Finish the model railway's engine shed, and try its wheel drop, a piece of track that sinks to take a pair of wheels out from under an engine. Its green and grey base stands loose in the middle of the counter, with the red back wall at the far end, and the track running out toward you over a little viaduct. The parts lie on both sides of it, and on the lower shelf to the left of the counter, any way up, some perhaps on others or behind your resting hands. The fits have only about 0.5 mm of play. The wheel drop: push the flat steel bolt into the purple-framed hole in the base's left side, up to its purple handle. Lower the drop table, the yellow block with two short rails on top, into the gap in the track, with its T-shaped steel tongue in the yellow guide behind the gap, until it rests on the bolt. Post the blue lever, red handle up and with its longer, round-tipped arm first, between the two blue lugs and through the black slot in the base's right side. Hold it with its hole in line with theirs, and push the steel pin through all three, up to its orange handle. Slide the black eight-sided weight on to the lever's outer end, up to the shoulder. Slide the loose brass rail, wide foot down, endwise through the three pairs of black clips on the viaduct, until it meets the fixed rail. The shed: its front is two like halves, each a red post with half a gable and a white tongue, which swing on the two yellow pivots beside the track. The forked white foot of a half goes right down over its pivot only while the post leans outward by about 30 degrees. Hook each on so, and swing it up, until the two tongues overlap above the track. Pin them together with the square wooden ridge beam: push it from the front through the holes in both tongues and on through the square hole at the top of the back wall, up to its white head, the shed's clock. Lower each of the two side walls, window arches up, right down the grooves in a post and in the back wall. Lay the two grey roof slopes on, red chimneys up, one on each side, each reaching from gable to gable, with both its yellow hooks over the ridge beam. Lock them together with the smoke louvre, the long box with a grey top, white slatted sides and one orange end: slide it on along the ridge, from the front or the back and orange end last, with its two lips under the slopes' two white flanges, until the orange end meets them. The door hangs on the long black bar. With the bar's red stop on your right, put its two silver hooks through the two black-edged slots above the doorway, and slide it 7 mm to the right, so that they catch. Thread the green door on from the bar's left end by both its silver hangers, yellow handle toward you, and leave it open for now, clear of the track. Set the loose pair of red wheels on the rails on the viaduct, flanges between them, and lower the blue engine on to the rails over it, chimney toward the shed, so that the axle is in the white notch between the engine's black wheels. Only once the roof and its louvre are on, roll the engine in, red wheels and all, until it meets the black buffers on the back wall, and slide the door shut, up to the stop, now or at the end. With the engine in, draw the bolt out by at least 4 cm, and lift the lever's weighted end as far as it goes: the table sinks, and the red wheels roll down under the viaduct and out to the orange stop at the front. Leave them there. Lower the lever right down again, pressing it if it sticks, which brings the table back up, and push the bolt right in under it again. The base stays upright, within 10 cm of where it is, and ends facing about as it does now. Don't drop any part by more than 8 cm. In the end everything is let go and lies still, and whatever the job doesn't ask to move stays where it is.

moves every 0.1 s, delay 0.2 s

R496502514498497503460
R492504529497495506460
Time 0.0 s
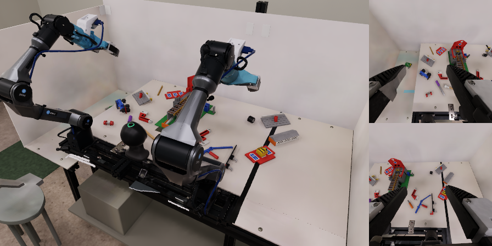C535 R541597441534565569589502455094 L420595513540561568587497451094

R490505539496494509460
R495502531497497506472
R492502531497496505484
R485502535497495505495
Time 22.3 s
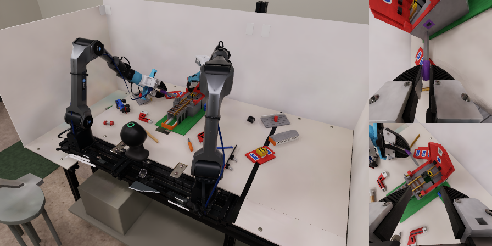C535 R516642522469582549590508543069 L474665555575561527463571440017

R500504503499499505500 L499501497
R499503501499499503500
R497502499
R497503499
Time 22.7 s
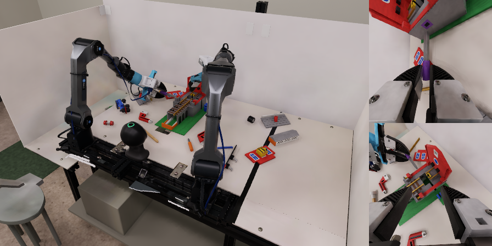C535 R517643524465579550589512543069 L474666554574562526463570439017

R497503499 L501498500
R497503499
R498502499
R498501499
hold
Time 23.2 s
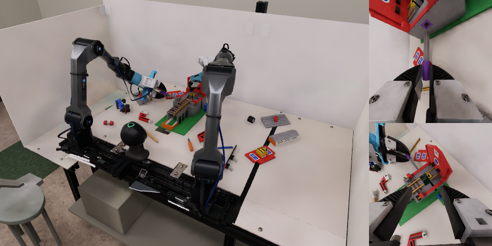C535 R517643524464579549589513544069 L474666554574562526463570438017

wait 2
L503498499
L505497497
L504497497
L505497497
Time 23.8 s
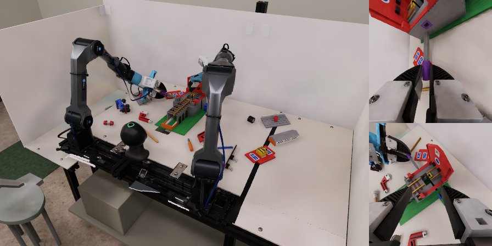C535 R517643523463579548589514544069 L474666554574562526463570438017

L505497497
L503498498
hold
L499499501
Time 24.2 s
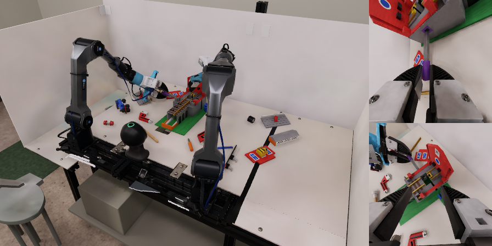C535 R517643523463579548589514544069 L476665552575561525463570439017

L498499502
L498500502
L498500501
hold
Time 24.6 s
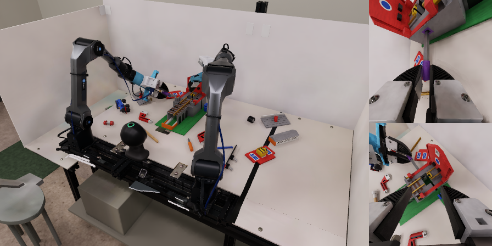C535 R517643523463579548589514544069 L477665552575561525464570438017

hold
hold
hold
L502500499499501501490
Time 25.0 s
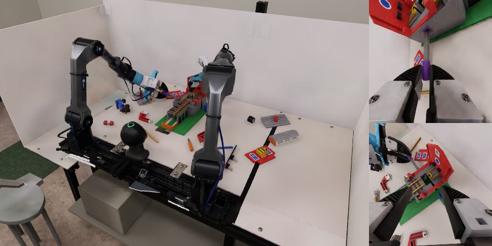C535 R517643523463579548589514544069 L476665552575561526464570438017

L504501499
L505500498
L506498499
L506498500
L506498500
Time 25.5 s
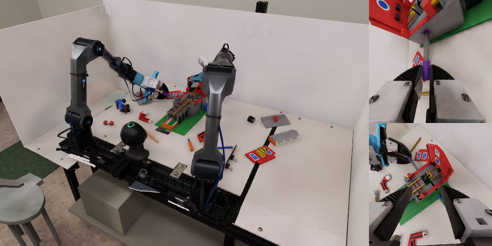C535 R517643523463579548589514544069 L477666551574562525463569437017

L507497500
L507497499
L506497500
L505497500
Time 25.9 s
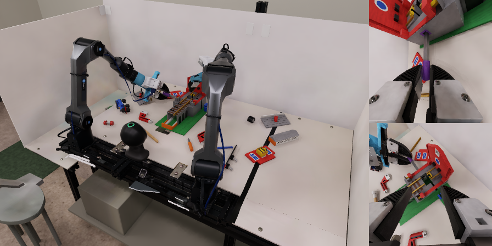C535 R517643523463579548589514544069 L478666551574563525462568438017

L504498500
L504498501
L503498501
L503498501
L503498501
L502498501
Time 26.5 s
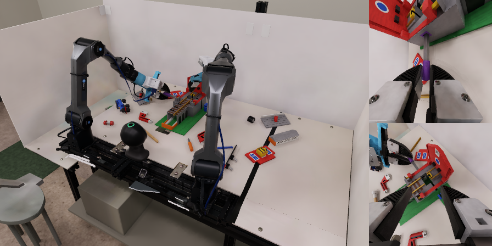C535 R517643523463579548589514544069 L479665550574563525463569438017

hold
hold
L507499497
L513499493
L518500490
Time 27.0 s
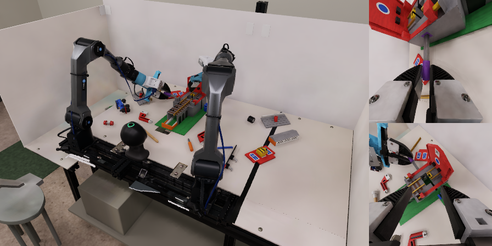C535 R517643523463579548589514544069 L479665550574563525462569438017

L520500488
L519501488498499499490
L517501490
L515500491
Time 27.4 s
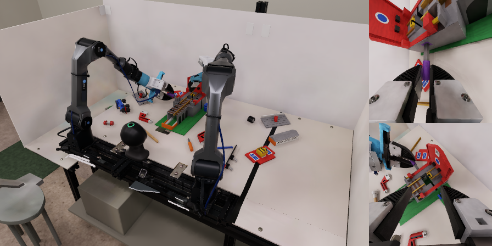C535 R517643523463579548589514544069 L484665547574563525462569439017

L514500492
L512500493
L511500493
L510500494
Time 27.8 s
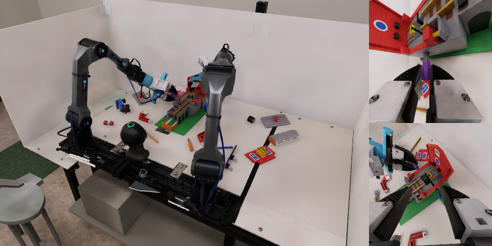C535 R517643523463579548589514544069 L488665545574563525462569439017

L508500495
L507500496
L507500496
L505500497
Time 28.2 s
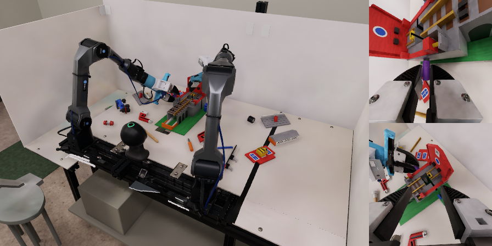C535 R517643523463579548589514544069 L491665543574563525462569438017

L503500498
L502500499
L502500499
L502500499
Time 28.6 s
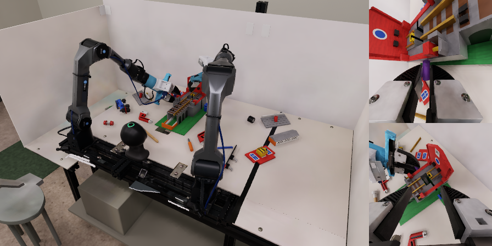C535 R517643523463579548589514544069 L492665543574563525462569438017

L502500499
L502500499
L502500499
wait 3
R513501491497506499484 L501500499499500500514
R526502483495512499485 L501500499499500500513
R530503480494514499492 L501500499499500500510
R535503476495516498500 L490498499
R537502474495518497500 L481494498
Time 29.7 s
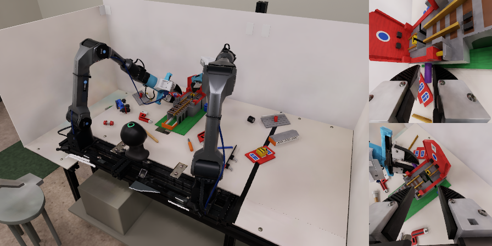C535 R519644521465581548590515540055 L494664542575562525464569437027

R533502476496516497500 L479492497
R534502475496517497500 L474487495
R535502473495518497500 L471485493
R532502474496517497500 L472486493
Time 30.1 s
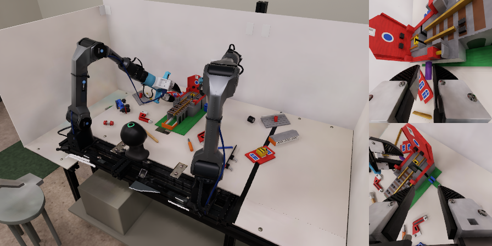C535 R530644512476585548597516520055 L491662541575562524464568437028

R532502472496517497500 L480492495
R532503469497518496500 L487499497
R529503471497516496500 L490502499
R530503469497517496500 L492503499
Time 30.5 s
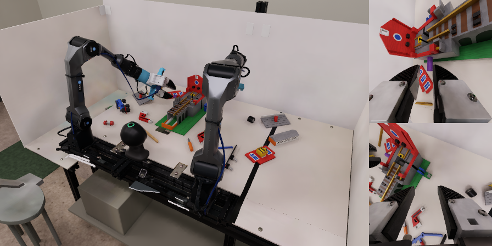C535 R539645503486588546599515501055 L486656540575561524464569437028

R530503467497518497500 L492503499
R528503469498517497500 L492503499
R527503467498517496500 L494502500
R527503465498518496500 L496501500
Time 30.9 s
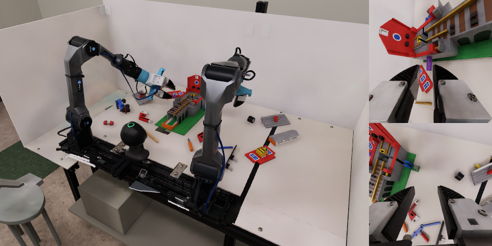C535 R547646495496590544598512485055 L485657539575562524464568437028

R525503467499517496500 L498500500
R525504465499517496500
R524504463499517496500
R522504465499516496500
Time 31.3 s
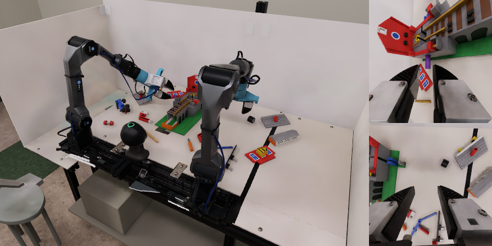C535 R554647484506591541593509465055 L484657539574563524463568437028

R521504464499517496500
R520505462500518495500
R518505464500517496500
R518505462500517495500
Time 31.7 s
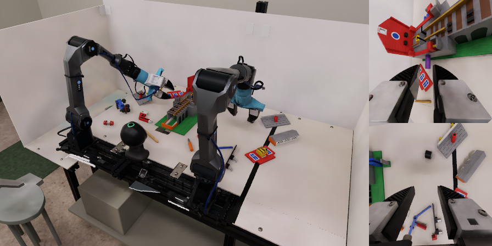C535 R561649470517591537584506446055 L484657539574563524463568437028

R517506460500517495500
R515506463501516495500
R514506463501516495500
R512506465501515495500
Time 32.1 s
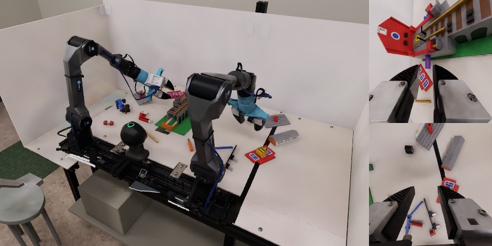C535 R565651458527591531572502431055 L484657539574563524463568437028

R511505468501513496500
R509504474501511496500
R509507482501508497500
R509509488501505497500
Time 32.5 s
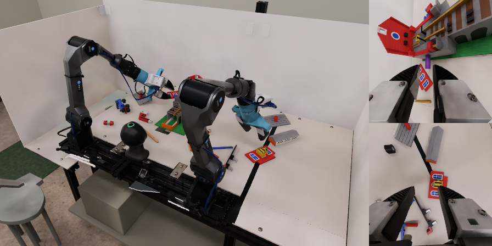C535 R568653447535590527560501420055 L484657539574563524463568437028

R509510492501504497500
R507509493500503497500
R507508494500503497500
R507509494500502498500
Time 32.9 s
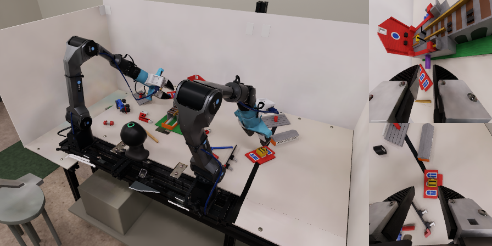C535 R570655443538589525555501416055 L484657539574563524463568437028

R506509494500502498500
R506510494
R504508495
R503505497
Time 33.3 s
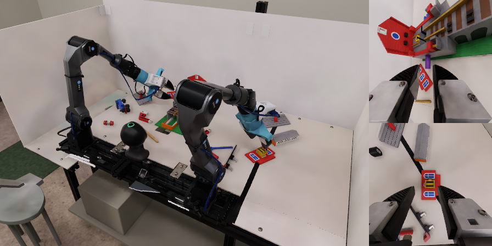C535 R571657442540588525552501414055 L484657539574563524463568437028

R502503498
R502503498
R502503498
R502503498
R502503498
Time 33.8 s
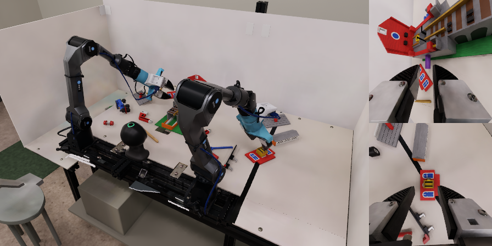C535 R572658441540588525551501414055 L484657539574563524463568437028

R501502499
hold
hold
hold
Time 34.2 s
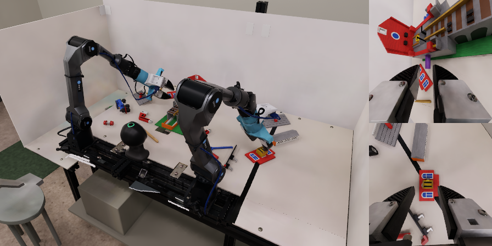C535 R572659441541588524551499414055 L484657539574563524463568437028

R503507501500502501500
R505513502499503501500
R507516503499504501500
R506514503500503501500
R505510503
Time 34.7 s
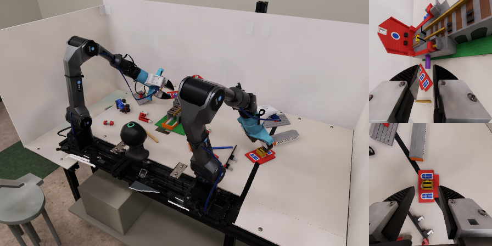C535 R573662441541588522549499413055 L484657539574563524463568437028

R504508503
R504507502
R504507502
R504507502
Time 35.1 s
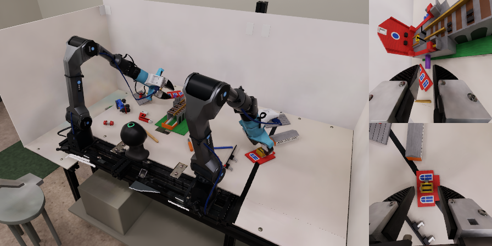C535 R575665442541589522548500412055 L484657539574563524463568437028

R503506502
R502504501
hold
hold
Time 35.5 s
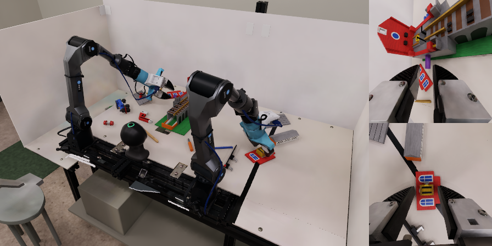C535 R576668442541589522548500412055 L484657539574563524463568437028

hold
hold
R500500500500501500460
R500500499500501500460
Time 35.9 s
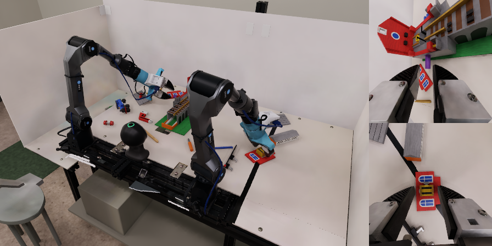C535 R576668442541589522548500412055 L484657539574563524463568437028

R500500500500500500460
R499500500499500500468
R499500500499500500468
R499500500500500500468
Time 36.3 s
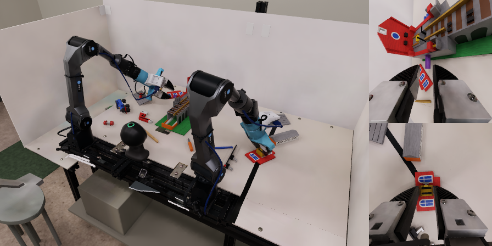C535 R576668442541589522547500412033 L484657539574563524463568437028

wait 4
R500495500
R500489500
R500480500
R501471501
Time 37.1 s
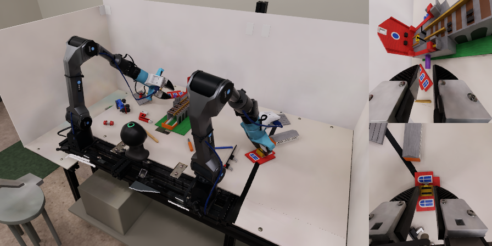C535 R576668442541589521547499412033 L484657539574563524463568437028

R502475503
R502484503
R501492503
R502494503
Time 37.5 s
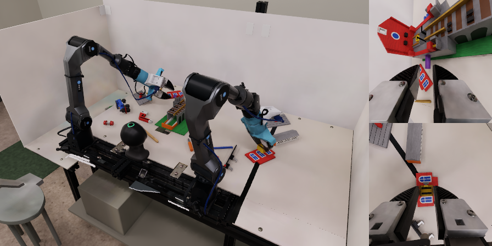C535 R576662441540589520547499412033 L484657539574563524463568437028

R502494503
R502494503
R502495503
R502496503
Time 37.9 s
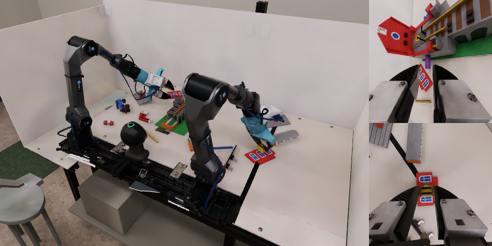C535 R576662441540589520547499412033 L484657539574563524463568437028

R501498502
hold
hold
hold
